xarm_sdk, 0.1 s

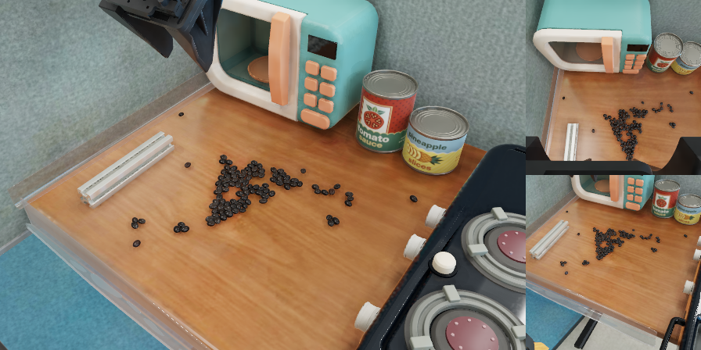R 327 88 181, 60 7 -80, 10 -99 -1, 45. Camera 51 -240 393, 58 49 -65, 64 -77 -1
arm.set_servo_cartesian([326.8, 88.3, 181.0, -179.0, -37.3, 5.1])
arm.set_gripper_position(518)

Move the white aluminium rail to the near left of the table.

arm.set_servo_cartesian([309.1, 116.0, 140.6, -180.1, -26.2, 4.2])
arm.set_gripper_position(519)
